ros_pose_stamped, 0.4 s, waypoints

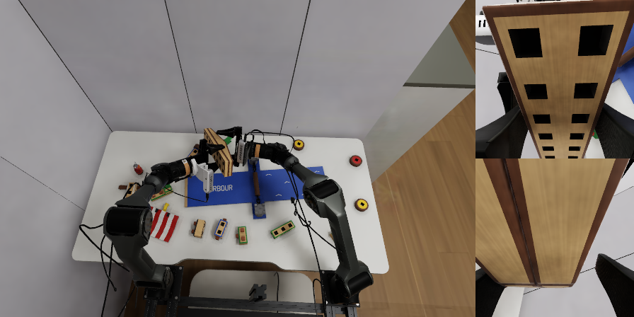R 460 125 212, 17 99 -3, 48 -6 88, 95. L 408 116 222, 51 -79 -33, -48 5 -88, 63. Camera -82 42 1089, 48 1 -88, 2 -100 0
right_pose: {position: {x: 0.4605, y: 0.1248, z: 0.2119}, orientation: {x: -0.235, y: -0.678, z: -0.687, w: 0.115}}
right_gripper: {position: 0.0951}
left_pose: {position: {x: 0.4084, y: 0.1160, z: 0.2219}, orientation: {x: -0.376, y: 0.723, z: -0.577, w: 0.055}}
left_gripper: {position: 0.0631}

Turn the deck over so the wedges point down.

right_pose: {position: {x: 0.4620, y: 0.1217, z: 0.2050}, orientation: {x: -0.236, y: -0.685, z: -0.680, w: 0.113}}
right_gripper: {position: 0.0955}
left_pose: {position: {x: 0.4047, y: 0.1126, z: 0.2307}, orientation: {x: -0.365, y: 0.719, z: -0.590, w: 0.046}}
left_gripper: {position: 0.0495}
